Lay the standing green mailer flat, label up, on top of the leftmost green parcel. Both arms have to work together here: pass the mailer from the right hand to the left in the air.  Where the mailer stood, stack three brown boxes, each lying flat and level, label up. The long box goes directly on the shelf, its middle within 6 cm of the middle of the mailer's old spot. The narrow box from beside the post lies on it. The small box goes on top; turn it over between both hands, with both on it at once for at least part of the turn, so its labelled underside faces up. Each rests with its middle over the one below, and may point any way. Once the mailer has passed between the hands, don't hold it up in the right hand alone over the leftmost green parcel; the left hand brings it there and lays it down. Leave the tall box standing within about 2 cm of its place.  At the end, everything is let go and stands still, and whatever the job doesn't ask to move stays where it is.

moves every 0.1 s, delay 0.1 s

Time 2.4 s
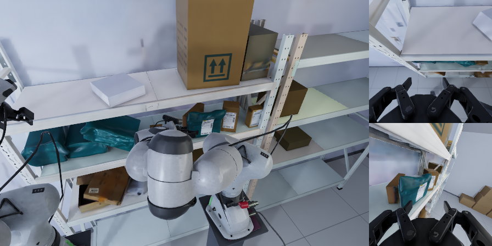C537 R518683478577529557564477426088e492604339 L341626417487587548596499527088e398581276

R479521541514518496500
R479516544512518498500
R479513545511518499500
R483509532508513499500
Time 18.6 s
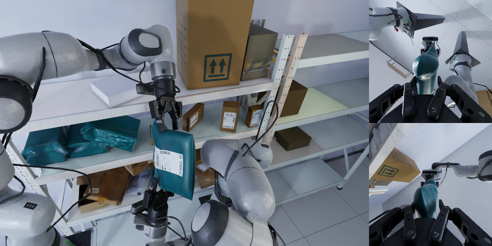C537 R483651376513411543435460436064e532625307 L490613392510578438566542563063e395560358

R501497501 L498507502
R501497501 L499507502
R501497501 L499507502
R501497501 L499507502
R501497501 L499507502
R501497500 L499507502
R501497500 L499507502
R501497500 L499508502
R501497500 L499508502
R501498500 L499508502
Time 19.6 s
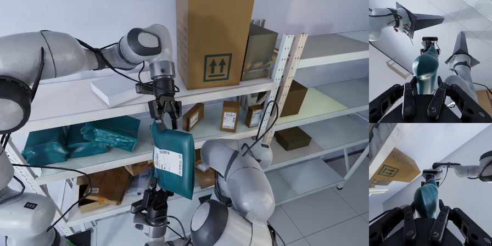C537 R483650376514411543435459436065e531625307 L490613392510578439566541563063e395560358

R501498500 L499509502
R501498500 L499509502
R501498500 L499509502
L499509502
L499509502
L499510501
L499510501
L499510501
R501500499500500500524 L499510501
R501500499500500500524 L499510501
R500500499500500500524 L499510501
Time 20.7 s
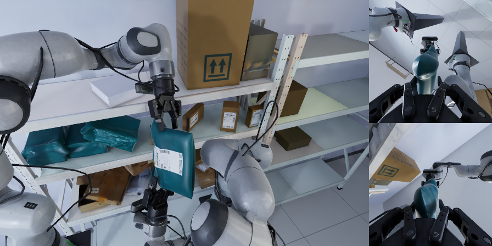C537 R483650376514411543435459436068e531624307 L490613392511578439566541563063e394560357

R499503498499499499516 L500508502
R498507497499499499507 L500503502
R497508496 L502499503
R497509497 L502498503
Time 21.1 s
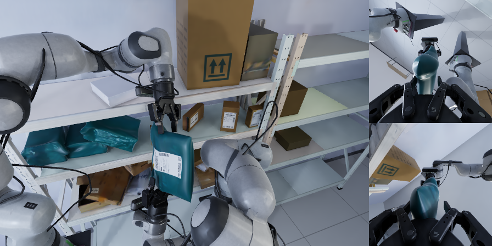C537 R484648377516411542435458437088e531623307 L489616392509578438566542562063e394560357

R497509497 L502497503
R497508497 L503497502
R497507498 L503495502
R497506499 L503494502
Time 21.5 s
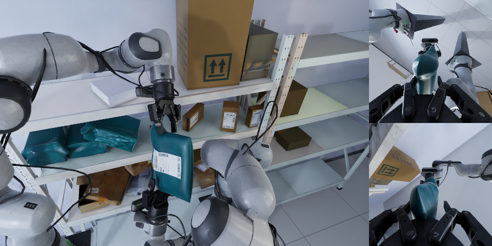C537 R484649376515411543435459436088e531623307 L489617392509578438566542562063e395560358

R497505499 L503494502
R495514495 L503494501
R494523491500502499500 L502495499
R494535485 L497497500500500501490
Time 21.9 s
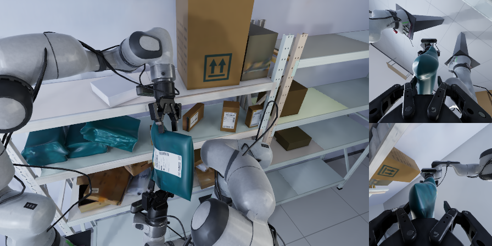C537 R483650375514411543436459436088e531625307 L489616393509578439566542563063e395560359

R494543481500502499500e502546496 L493500501501501502490
R496539482e503544497 L491501503502501502490
R497531485502502501500 L482507510505503505490
R499522487502502501500 L472513516508505508490
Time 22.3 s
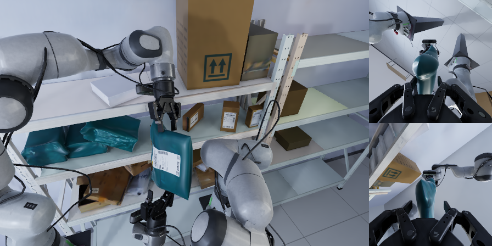C537 R481661371512412545436458436088e532633306 L488616394507580440565542563063e395560359

R500515489502503501500 L468516519509506509490
R501509491501503501500 L466519520509508509490
R502504493501503501500 L464522520509510510490
R503501495501503501500 L462525520509511510490
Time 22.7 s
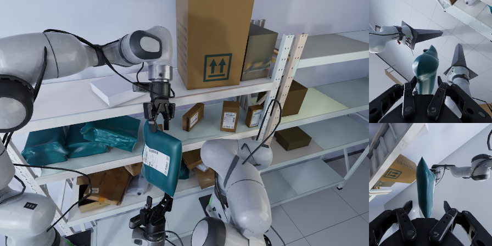C537 R480666370512411544436459435088e532639306 L480621401496585448564542565063e395560359

R504499496501503501500 L460527517507513512490
R504499496500503500500 L457528514506514512490
R504498497500504500500 L453530512505514514490
R505497497501503501500 L450532509503515516490
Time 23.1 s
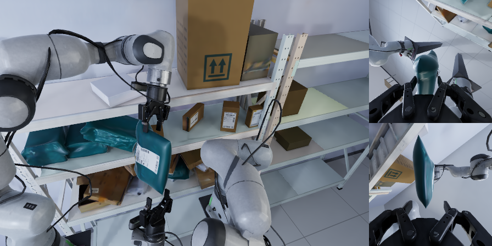C537 R479666369512411544436459435088e532640306 L471627408482588457565543562063e396561361

R504497498e503501499 L447532507502515517490
R502498500 L446531505501516518490
L448529504500515517490
R499499501 L448527504500515517490
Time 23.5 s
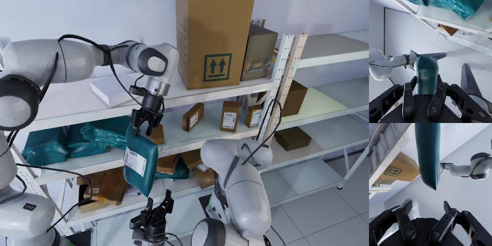C537 R481666368514411543435459436088e532640306 L458636412462585464564552556063e396562362

R498499501 L447526503500515517490
R498498502494500500500 L446525503499515518490
R497496502489500500500 L445524502499516518490
R496493505481500499500 L445523502498516519490
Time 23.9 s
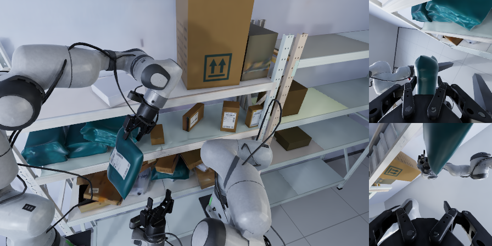C537 R481666368515411543435458437088e532639306 L446644415444578472561561550063e397562363

R496489507475500498500 L444522501498516519490
R498483511470499497500e517428503 L444521501498515520490
R500478515467499496500e518415508 L443520501498515520490
R503475519466499495500 L442519502498516520490
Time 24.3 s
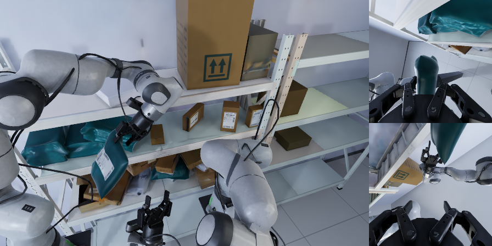C537 R479664368515420559435448445088e535630306 L433651418428567481555571544063e398563364

R505474523466499494500 L442518502497516520490
R507474527466498495500 L442517502497516520490
R507475531466498497500 L442517502497516520490
R507475534466497499500 L442517502497516520490
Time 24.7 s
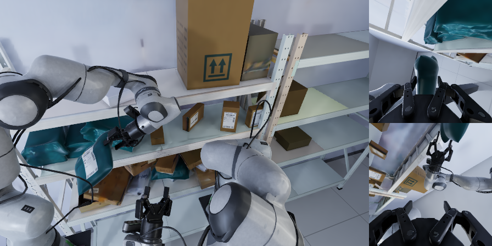C537 R479656371513440579434436462088e541608310 L420657420415551491545581538063e399564365

R506476536466497501500 L442517503497517520490
R505477540466496504500 L441516503497517520490
R505480543467496507500e498402597 L441515502497517520490
R505483548469496512500e491409610 L441513502497517519490
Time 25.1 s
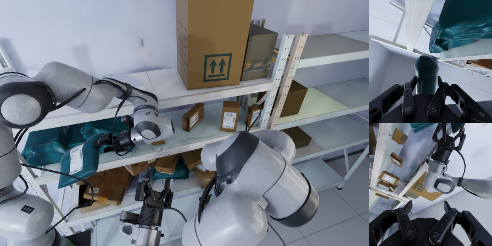C537 R481647378516464592436426482088e544584324 L406662423406534504533589533063e399564367

R505488551471497515500 L441512501498517519490
R504494554475498518500 L441511502498518519490
R504498555478499519500 L441510502498519519490
R505502555481500520500 L441510502497519519490
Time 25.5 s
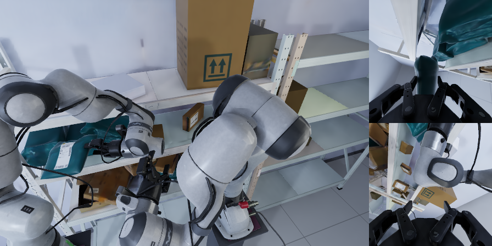C537 R482638390520487597449414499088e542564351 L392667426403517519522593528063e399565369

R504506555483500520500 L441509503496520518490
R503513556483500520500 L442506505496519516490
R502514557484500521500 L443504507496518515490
R502513554485500521500 L445502508496517513490
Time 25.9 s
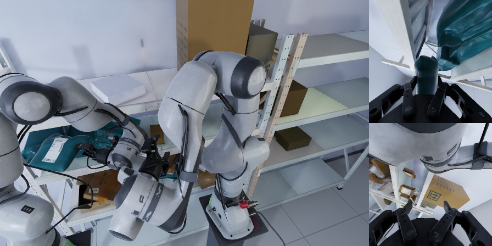C537 R483636405524500597464407509088e531557388 L379671431407501537511596525063e398567371

R502512552487500521500 L444500509496515511490
R502512551488500521500 L443500510496514509490
R502511550489501521500 L442499510496513508490
R502513550490502521500 L443497511495512507490
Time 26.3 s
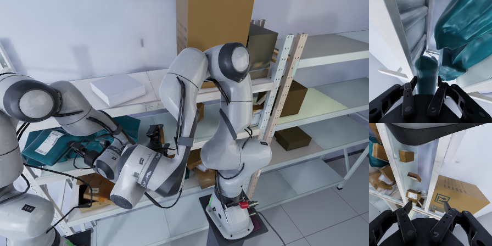C537 R484638421527514595478404520088e532563417 L367672438415492552506597524063e395567374

R502515550490502521500 L443495511494512507490
R502515549491503521500 L435494506494509506490
R502517548491503521500 L430493504492508506490
R501519547492504521500 L438491506491509505490
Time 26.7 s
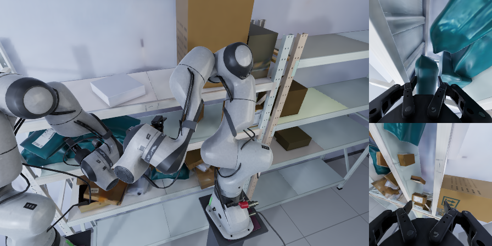C537 R485641435529525593492404528088e542571434 L356673448425488565504598522063e390567375

R500521546492504522500 L450489507490511505490
R499524544492504522500 L461488503489510505490
R498527544493504522500 L468488497488508505490
R497528543493505522500 L472489493488506505490
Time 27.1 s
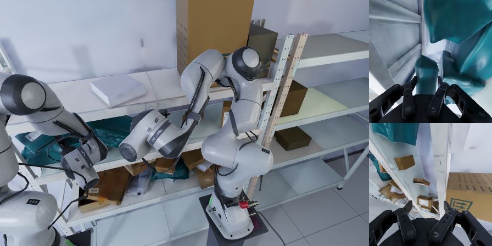C537 R486646449530535589508406534088e555579444 L343674456433490574504598517063e382565374

R497530542494505522500 L477490488489504504490
R496531541495506522500 L480491485491502504490
R496531540496506522500 L482492482491501504490
R496532538498507523500 L483493481491501504490
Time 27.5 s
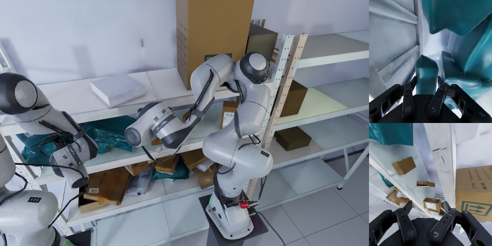C537 R487653463530544585523411538088e566586448 L338673459438493578504599512063e378563370

R496533537499507524500 L483494481491501504490
R497533536500507524500 L482494480492500504490
R498534535502507524500e529512498 L482494479492500504490
R499534534503508525500e526510496 L483494479492500503490
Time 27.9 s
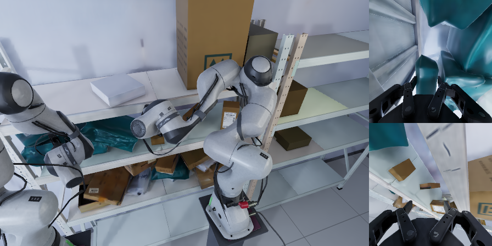C537 R488663474529551581540417538088e575592450 L335673460440495580503600508063e377562368

R499533532505508524500 L484494479492500503490
R500532530507507525500 L484494479492499503490
R500533529509507526500 L484493479492499504490
R502533525511507527500 L487494479493499504490
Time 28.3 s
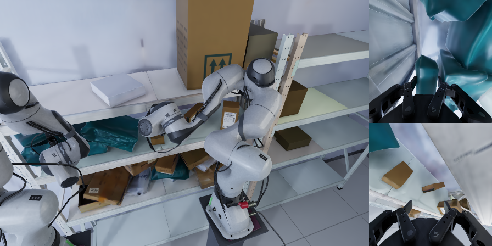C537 R490674485527552581557424530088e581595450 L332673460441498581503600505063e375562367

R504533522512507528500e512502495 L490494479494499503490
R505531519513508529500e509500496 L492494479494499503490
R506528519513508529500 L494495479494499503490
R506525520513510528500 L494494479495499503490
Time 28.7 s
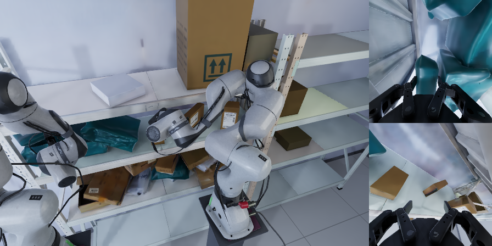C537 R494684493524549584575436516088e584599450 L330673460441498581503600504063e375561366

R506523522513510527500 L494494478495498503490
R505521524512512527500 L494493481496498503490
R502520528511513527500 L496491486498499502490
R499519530511514526500e488509510 L496489491
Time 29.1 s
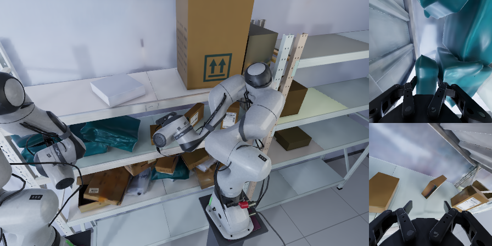C537 R500693500527544586587451498088e585602451 L330674456441501581501600499063e374560363

R495520531510515525500e484514514 L494491493
R493520531510516524500 L493493495
R491520531510517523500 L492497496
R491518527509517521500 L492499497
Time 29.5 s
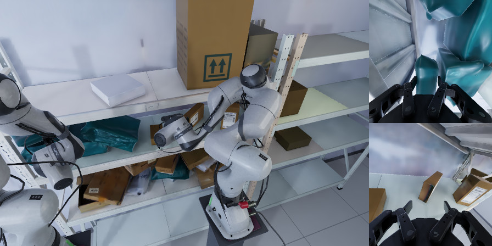C537 R505698510534541585592468479088e583605454 L331672455442501582501600499063e375559360

R491518523508516519500 L492500498
R490516516506513516500 L492500498
R489514512506510514500 L492500498
R489512508505508512500e490517509 L492500498
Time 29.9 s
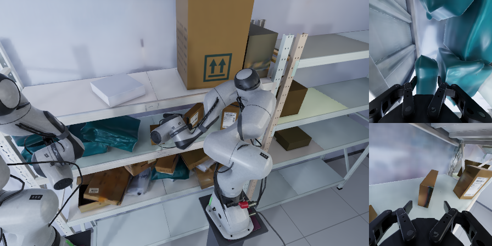C537 R507702518543540581590481462088e579611458 L331672455442501582501600499063e375559359

R489510506505506511500e491513507 L492500498
R489508505504505510500 L492500498
R490507505504505510500 L492500498
R490508505504506509500 L492500498
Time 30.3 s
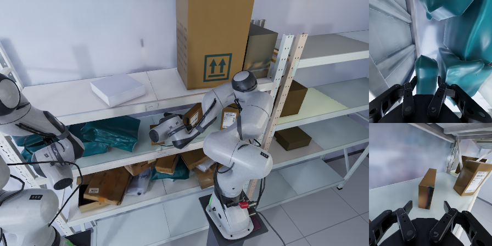C537 R507704521546540579588487455088e577615460 L331672455442501582500600499063e375559359

R491509504504507509500 L492500498
R490510503504506509500 L492500498
R489510502504506509500 L492500498
R490510502503506509500 L492500498
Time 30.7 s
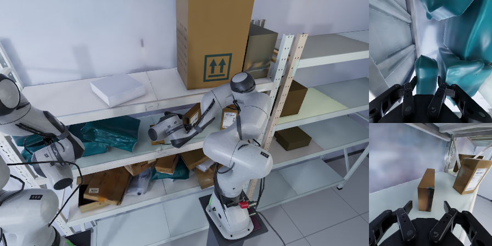C537 R508705524550539577586491449088e576617461 L331672455442501582500600499063e375559359

R491510502503506509500 L492501498
R490508500503505508500 L492501498
R490507498502503507500 L492501498
R489506495502501506500 L492501499
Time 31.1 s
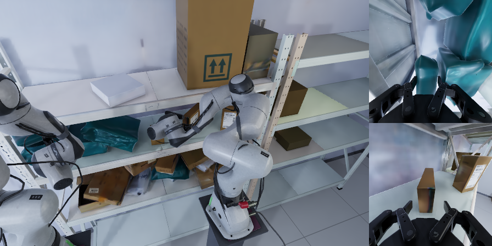C537 R508707526553539576583495445088e575619462 L331672455442501582500600499063e375558359

R489505494502501506500 L492501499
R490504494502500506500 L492500499
R490504494502500505500 L492501499
R491504495501500504500 L492501499
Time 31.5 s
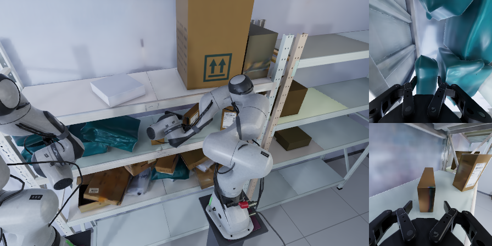C537 R508707526553540575583497444088e574620462 L331672455442501582500600499063e375558359

R493503496501500503500 L492501499
R497501498 L492501499
L492501499
L492501499
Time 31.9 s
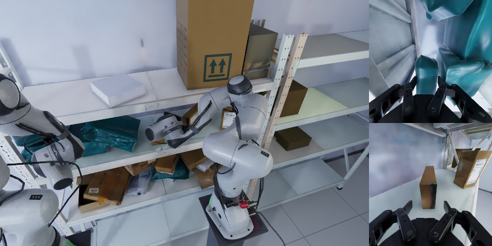C537 R505708525551541576583500444088e573621463 L331672455442501582500600499063e375558359

R502500501 L492501499
R502500501 L492501499
R502499501 L492501499
L492501499
L492501499
L492501499
L492501499
L492501499
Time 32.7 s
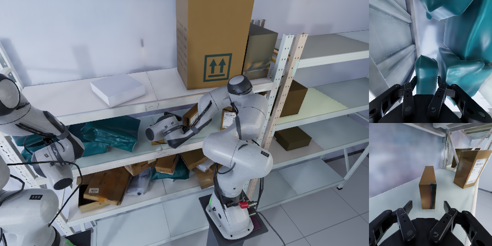C537 R506708525552540576583500444088e573621463 L331671455442501581500600499063e375558359

L492501499
L492501499
L492501499
R504498509 L495504504501501500490
R509498519 L499508509501505500490
R514503527 L499512513501507500490
R516508533 L501517517501508499490
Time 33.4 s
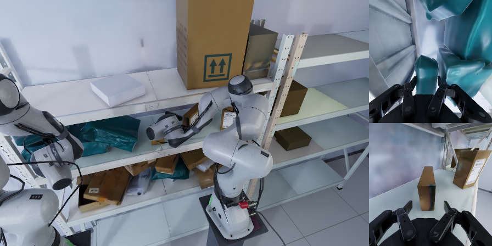C537 R508708526552540575582501442088e574621462 L330671455443501582499600499063e375559359

R515511531499497499500 L501522519501506499490
R512512527499497499500 L500526522502504498490
R506508518500496499460 L500523521502503498490
R500504512500496499460e498494500 L502521519502503497490
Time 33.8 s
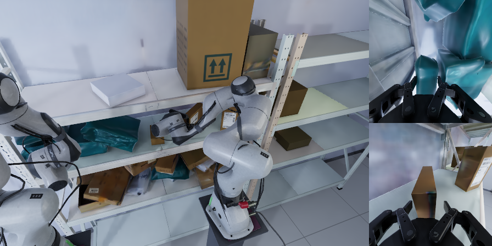C537 R513711534553541574581501442086e578621461 L329673457446501584497600498063e373559361

R496502507500496498460e496494500 L504518517502503497490
R495501505500497498460 L506515515503503496490
R496500504500497498460 L507513514503504496490
R496501504500497498460 L507512513503504496490
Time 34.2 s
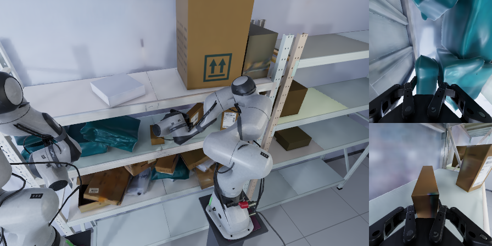C537 R514711535552541575582501442053e578621461 L328675458446501584497600497063e372561365

R497501504500497498460 L508512513502504497490
R497501504500498499460 L508512512501503498490
R497501503500498499460 L507511509
R497501502 L505510506
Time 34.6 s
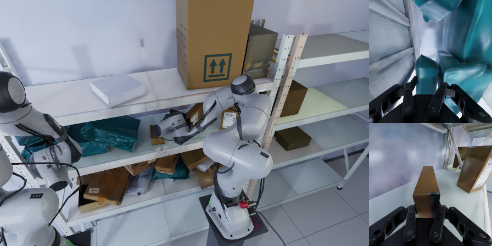C537 R514711536551541576583500444051e578620461 L329675460448499585498600500063e372562367

R498501501 L503509504
R498501501 L502509502
R498501501 L502509502
R497491493 L502509501498500498514
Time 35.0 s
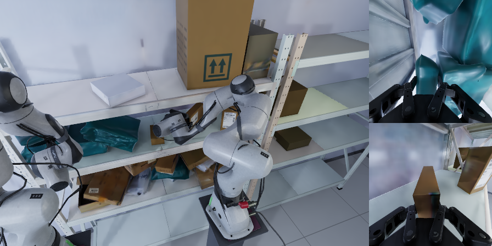C537 R513711536551540576583500444051e577620461 L329676461449498586498600501063e372563369

R496480486 L501509501498500498514
R498476480500498496490 L501509501498500498514
R502472474501496492490 L501509500498500498507
R510471471501496487490e496469493 L502509497
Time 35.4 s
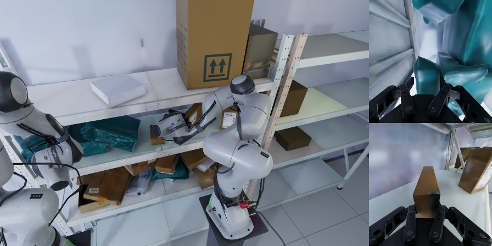C537 R511710535549541577585499447051e577619461 L329676462449498586498600501077e372563369

R516470470501496484490e493466492 L502506497
R520470470501496479490 L508505487
R523470470500496476490 L514504478e512496493
R524473470499496473490 L518503473e513495492
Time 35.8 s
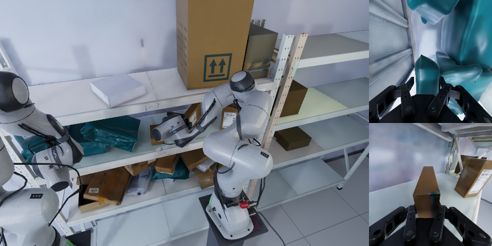C537 R512707528549536579587486452051e575614460 L329678461449500586500600500077e372563370

R524475470498496472490 L520500471
R524478471497496471490 L518495476
R524480471496497471490 L513492479
R524481472496497471490e475474495 L509490481
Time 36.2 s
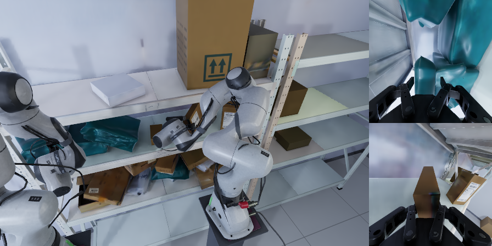C537 R517705521553528580583462459051e571608460 L333682456450502586501600498077e374563371

R524482472495497471490e474475495 L508490482
R523483472495497470490 L509490483
R523483472495497470490 L510490483
R522485472495496470490 L511490483
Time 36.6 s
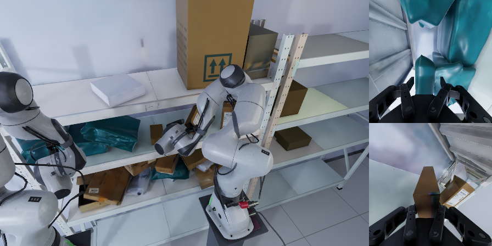C537 R522706515556521580571439466051e565605460 L334682453449502586501600498077e375563370

R522487471494496471490 L511489484
R522488471494496471490 L512489484
R522489471493497471490 L512489484
R520490472493497472490e476492498 L512489483
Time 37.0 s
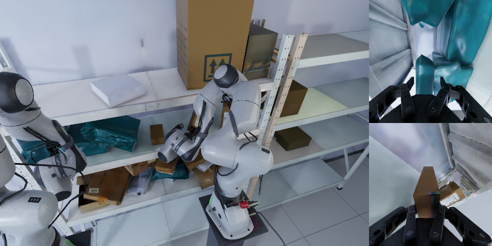C537 R528707509557513581554419475051e559603460 L335682451449502586501600498077e375563370

R519492473493497472490e475493498 L512490483
R516492475494496474490 L510489485
R515492477494496476490 L509489488
R513493479495497479490 L508489490
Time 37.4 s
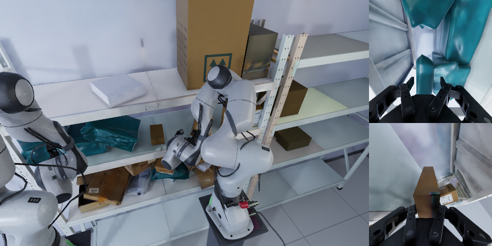C537 R533709504556507582534407485051e553603460 L337683449449503586501600498077e376563370

R512493481496498482490 L507488491
R510493483497498485490 L507489492e510495490
R508494484497499487490 L507489492e510495490
R507495484497499488490 L507490493
